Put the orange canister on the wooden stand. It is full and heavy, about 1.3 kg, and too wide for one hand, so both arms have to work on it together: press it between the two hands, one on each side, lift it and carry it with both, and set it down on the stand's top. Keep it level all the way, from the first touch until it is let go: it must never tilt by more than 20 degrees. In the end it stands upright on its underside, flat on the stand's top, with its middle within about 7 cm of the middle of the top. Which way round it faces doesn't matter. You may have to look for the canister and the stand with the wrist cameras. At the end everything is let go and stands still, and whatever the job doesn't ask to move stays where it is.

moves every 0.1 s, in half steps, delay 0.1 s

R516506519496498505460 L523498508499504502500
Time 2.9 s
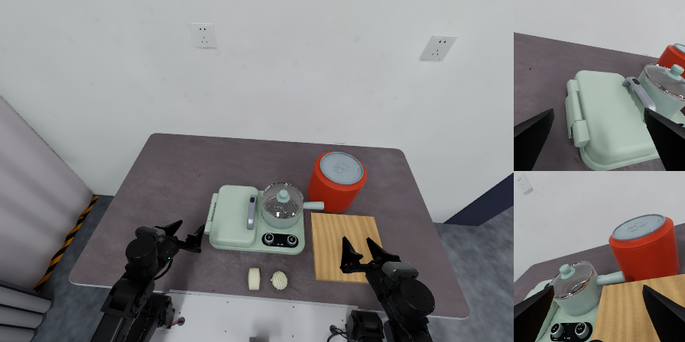C551 R568652314480516597591540512088 L449667334541530586590473466088

R532512536492498512460 L543498518498506506500
R535516547491490518466 L556492530500506506500
R534512551493486519486 L557484534502506507500
R541512553495488517495 L561482536505508505500
R524502532500492508500 L537484523503504503500
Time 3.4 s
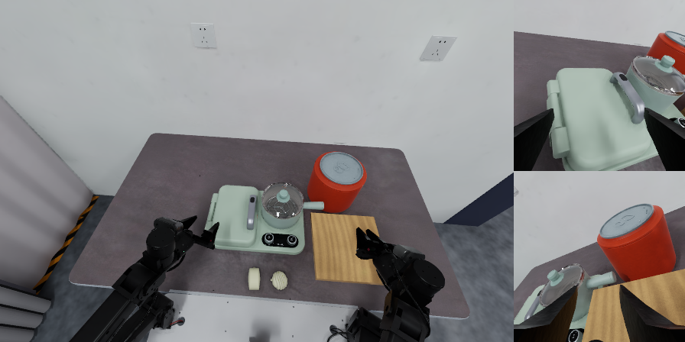C551 R579657326476522594584554509041 L464667339548535581588477458088

R526502532498494508500 L539486523503504503500
R538506542494494513500 L550484528503506505500
R552512554491494516500 L563486534502508507500
R530502533497496510500 L539486523503504503500
R530500533500496508500 L539486523503504505500
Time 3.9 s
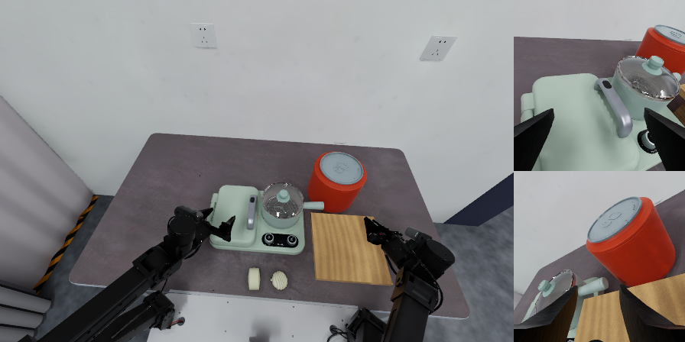C551 R587660335471525592578563508041 L475665345551537578586481453088

R540504542496494513500 L550484528502506507500
R552512554493494519500 L565486535502510507500
R530504533497496512500 L539490523503506505500
R530502533497496510500 L539490523503506505500
R540504544494494513500 L553488527502508507500
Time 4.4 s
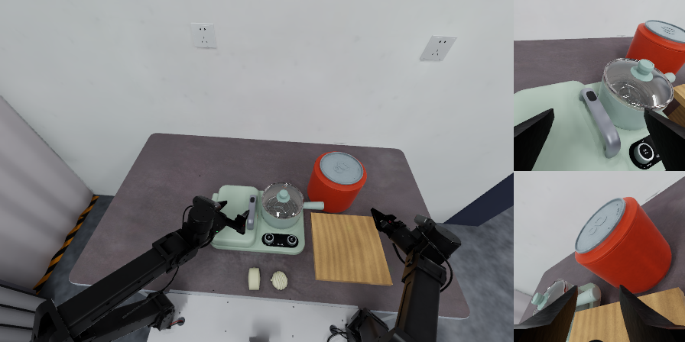C551 R597662345465527590570571506041 L487664350554540574584484448088

R552514554491494518500 L566488533502510509500
R530508533495496511500 L540492521501506504500
R528508535496496513500 L540494521501506504500
R537510546493494517500 L555494528500508506500
R549518557490494520500 L568494531500512508500
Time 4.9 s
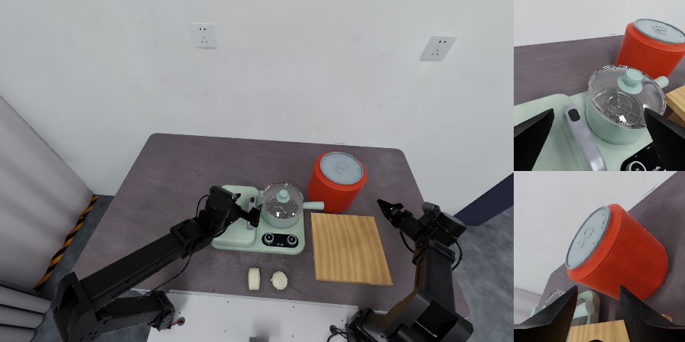C551 R605665354460528587562578503041 L498663356556543571581488443088

R530510533494496513500 L543498518500508506500
R526512534494496515500 L543500518500508506500
R532512548491494518500 L556502524500510508500
R542522559488494522500 L569502527499512510500
R523516536491496516500 L543504516500508508500
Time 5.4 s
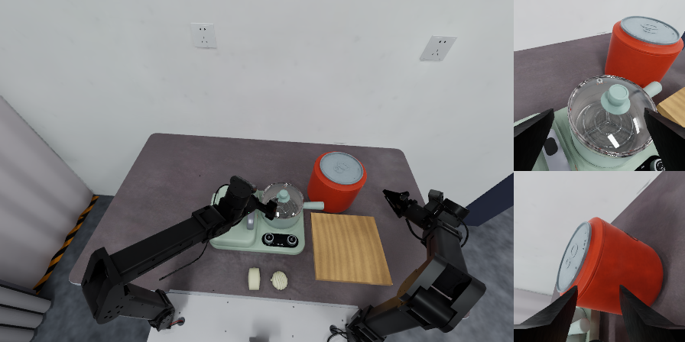C551 R615668366454529584552585499041 L512662362559546567578492438088

R521516537491496516500 L543506516500508506500
R525516553490494520500 L556508522498510508500
R532528565487494523500 L570512526497512510500
R516522538491496518500 L544512514498508508500
R512518541491496518500 L542514512498508508500
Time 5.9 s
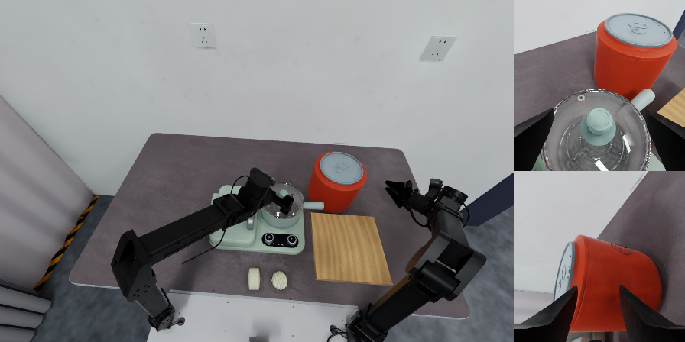C551 R621672377448529580541591493041 L524663366561549562573495432088

R513518558490494522500 L557514518500510508500
R516530569484492527500 L571518520499512510500
R507526541488494520500 L544520512498508508500
R499524541488496520500 L543520510498508508500
R499522558489496524500 L556522516500508508500
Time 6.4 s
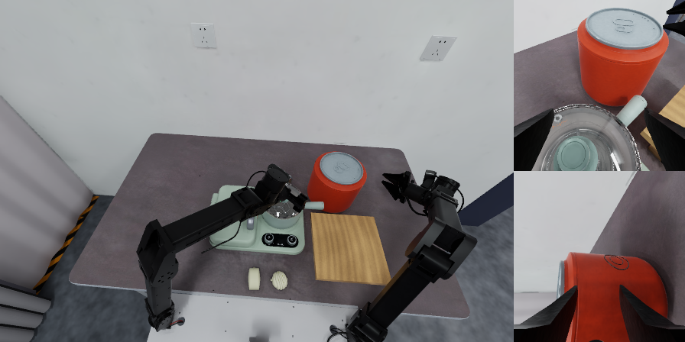C551 R625675390442527576528595487041 L537664370563552557568497427088

R496532567487494525500 L567528514499510510500
R492526545488494520500 L543528508497508510500
R488520534491496516500 L534524505498508508500
R493518531491498516500 L533522507498506506500
R490522535492496514500 L536526506498506506500
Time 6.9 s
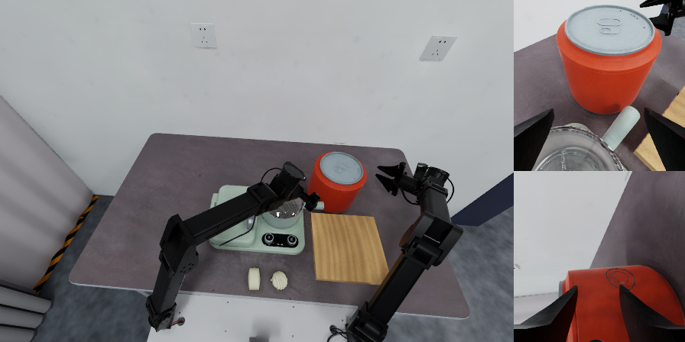C551 R623678400437525573517597482041 L547667371564555554565500424088

R488520528492496512500 L528526504498506508500
R488518522495496511500 L522520504498504506500
R491516518495498511500 L518518503499504504500
R496516515495498509500 L518520503
R494514515496498507500 L518520503499504504500
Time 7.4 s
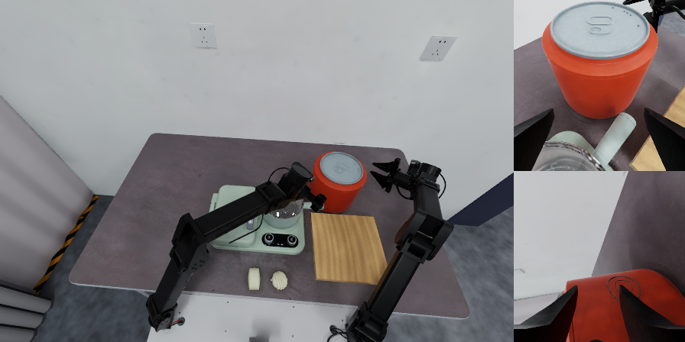C551 R621680406434524571512597478041 L552670372564556552562501422088

R492516514496498507500 L516520502498504506500
R492518514496498507500 L516520502498504506500
R495516511496498505500 L512520501
R498512506 L508518500
R499512502 L504514501
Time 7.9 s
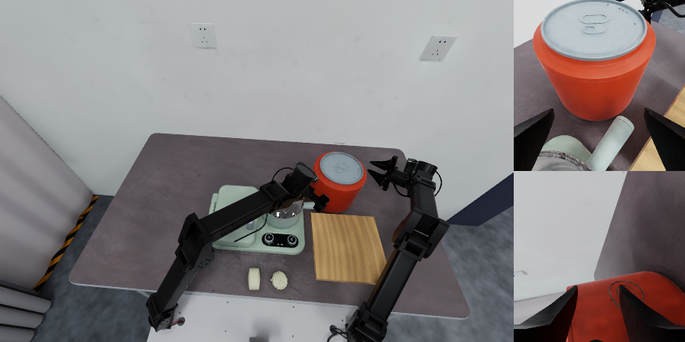C551 R620680408433524570510597477041 L554671372564558551561502421088

R500514500 L503512503
R500514500 L503514503
R500516500 L503514503
R500512500 L501512502
R500504500 L499504502
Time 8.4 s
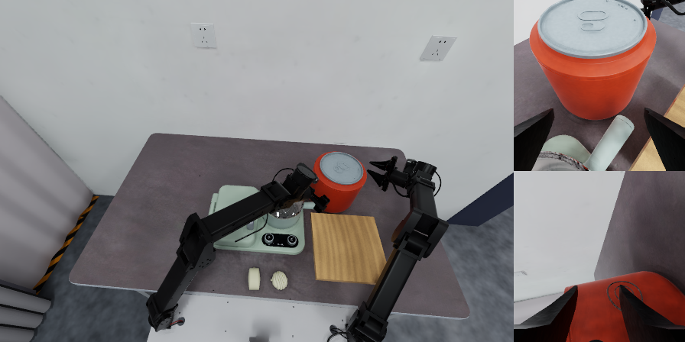C551 R620682408433524570509597476041 L555672372564558551561502421088

hold
hold
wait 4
R477506514 L513516512
R457514529 L524532525
R438516537 L530546533
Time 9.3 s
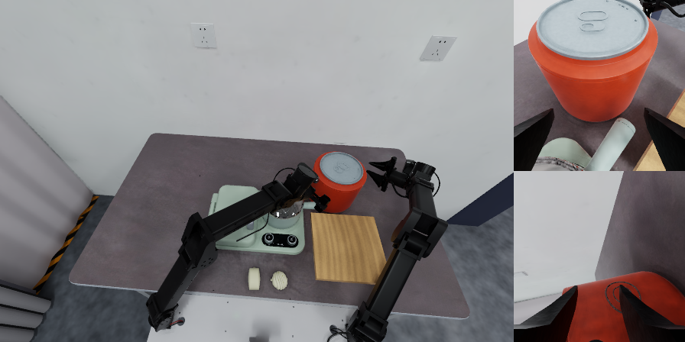C551 R617684410432523570507597475041 L557675375564558550561502421088

R437508534 L530540533
R451502526 L526528526
R467494516503504497500 L522522519
R473494507503504497500 L520518516
R480494505 L514514510
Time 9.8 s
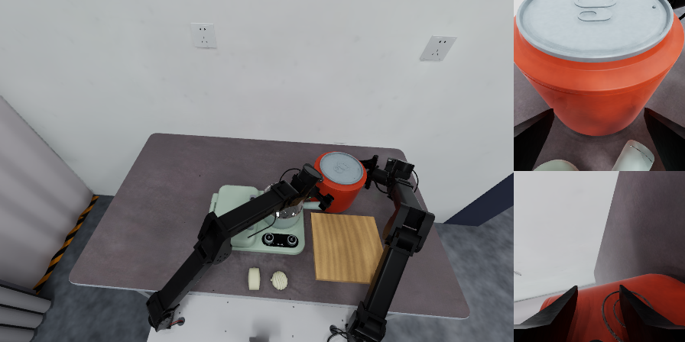C551 R604687415431523569508597475041 L564682381564558551561502421088

R483490502504500499500 L505510505
R482488497504496501500 L503502503
R482488497503494503500
R478486496501492502500
R474484495503490503500
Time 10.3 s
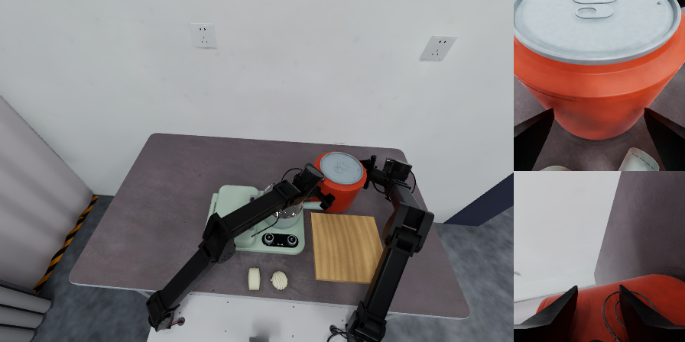C551 R604687415432523570508597476041 L564683381563559550561502421088

R474484495503490503500 L502494501
R474482495503490503500 L502488501
R474480495503490503500 L502484501
R474480495503490503500 L502486501
R474480495503492503500 L502492501
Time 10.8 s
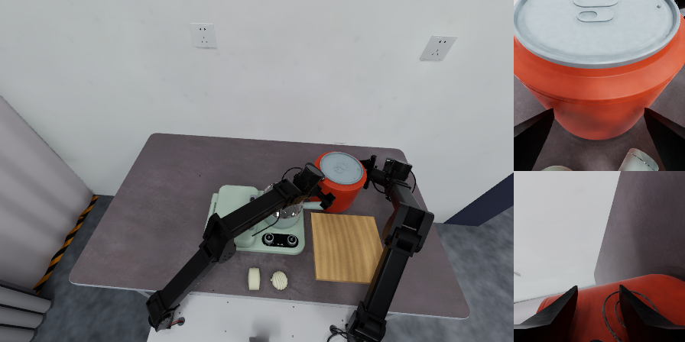C551 R604687415432523570508597476041 L564682382563559550561502421088

R474480495503492503500 L502496501
R474480495503490503500 L502496499
R474482495503490503500 L502496499
R474482495503490503500 L502496499
R476482496503490503500 L502496499
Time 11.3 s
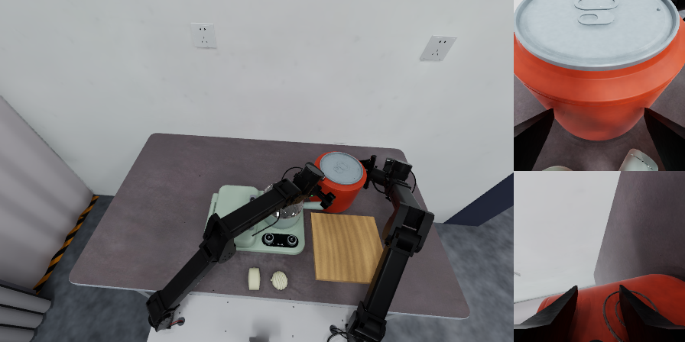C551 R604687415432523570508597476041 L564682382563559550561502421088

R476482496503492503500 L502496501
R478484496503492503500 L504496499
R480486497503492503500 L505496497
R485490496501492502500 L509496496
R487492496501494502500 L510496494
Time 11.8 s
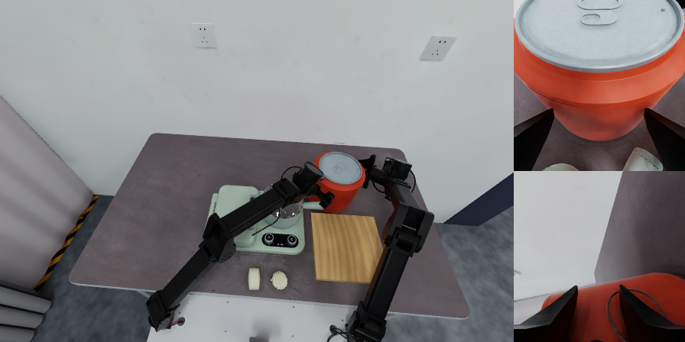C551 R603686414432523569509597476041 L563682383562560551562503422088

R487492496501494504500 L510496494
R487494496501494504500 L509496496
R487494496501494504500 L507496498
R487494496501494504500 L507496498
R487494496501494504500 L507496498
R487494496501494504500 L507496498
R487494496501494504500 L509496498
R487494496501494504500 L509496496
R487494496501494502500 L507496496
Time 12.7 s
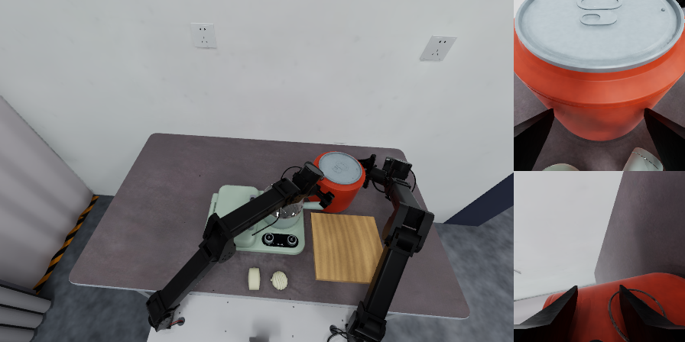C551 R603685415431523569508597477041 L563682383562560551562503422088

R487496496501494502500 L507496498
R487496496501494502500 L507496498
R460486487504484507500 L512482503505502489500
R436478478505472512500 L516468511511502482500
R423472472506466516500 L523454513514502479500
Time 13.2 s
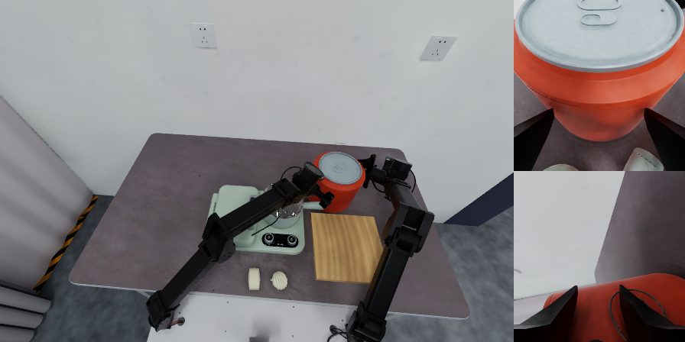C551 R603685414432522570509597478041 L563682383562559552562503422088

R410468467505460520500 L529440514517504476500
R410462465504458522500 L529428516518502474500
R411458463502458521500 L531416517521502470500
R411440461502458521500 L530398512524502467500
R411420461502458521500 L530382512524502465500
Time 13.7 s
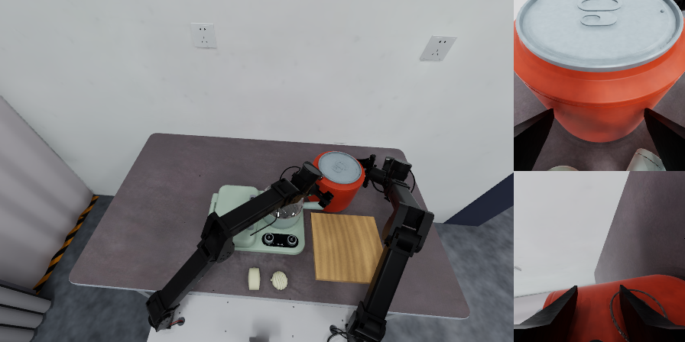C551 R602685415432521570510597480042 L562682383563558551562503421088

R411398461502458521500 L528366512527502462500
R413382461504458522500 L528356510530500460500
R412380459505458520500 L526352509530500460500
R412388457502458521500 L525358507529500462500
R413396455500458523500 L524360504529502462500
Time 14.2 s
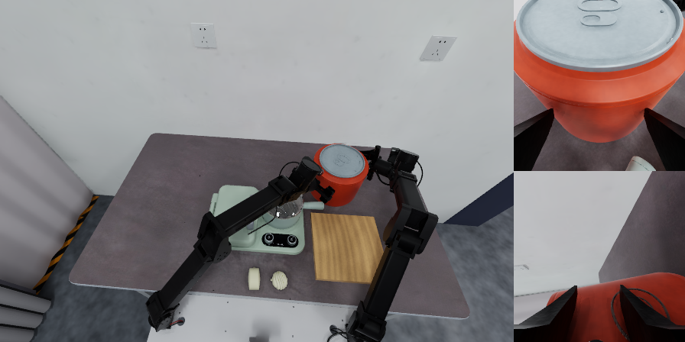C551 R602670415432521570512598482042 L562671383567551554562502421088

R413394455500460523500 L522358504529502462500
R415392454500460523500 L522352502530502460500
R415392454500462523500 L523352500530502460500
R416396450500462523500 L521352498529502462500
R417400448497462524500 L520356495529502462500
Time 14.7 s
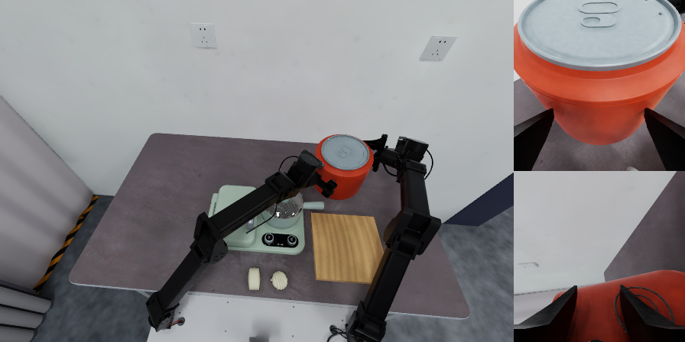C551 R602656415433521571513598484042 L562660383570543557562502422089

R419398442497462524500 L517360490529504464500
R420398438497462524500 L518362486529504464500
R421400432497464524500 L518368480527506464500
R421402426498464522500 L515372475526506466500
R420408415500466523500 L513380466524508467500
